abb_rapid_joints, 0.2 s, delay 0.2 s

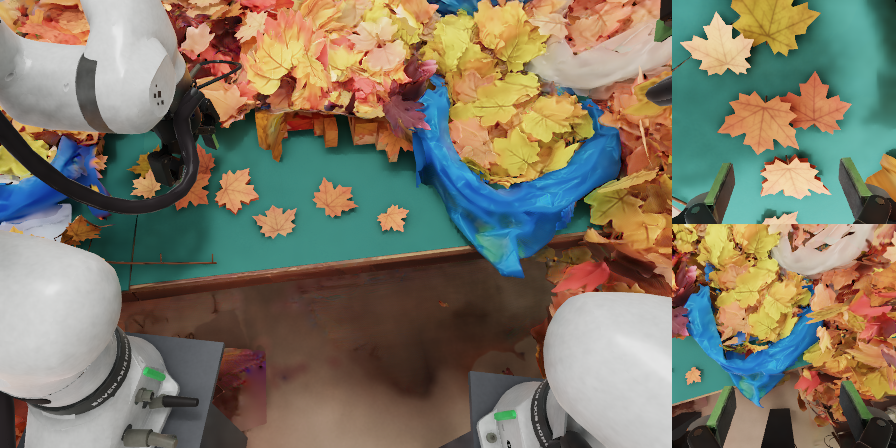R joints -4 -64 -6 -161 -3 126 -6, 347 -358 401, 49 -1 -87, 2 -100 2, 86. L joints -5 -2 -2 -165 -7 165 -69, 364 268 59, 4 -4 -100, 95 -30 5, 86. Camera -119 -9 703, 52 3 -85, 11 -99 3
T_ROB_R: MoveAbsJ [-3.6,-63.6,-6.4,-160.7,-2.9,126.1,-5.9], vmax, fine, tool0;
T_ROB_R: g_MoveTo 85.6;
T_ROB_L: MoveAbsJ [-4.8,-2.2,-1.5,-164.7,-7.4,165.1,-69.2], vmax, fine, tool0;
T_ROB_L: g_MoveTo 85.6;

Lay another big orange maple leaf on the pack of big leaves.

T_ROB_L: MoveAbsJ [-4.9,-0.2,2.9,-166.2,-24.2,169.6,-34.9], vmax, fine, tool0;
T_ROB_L: g_MoveTo 85.3;
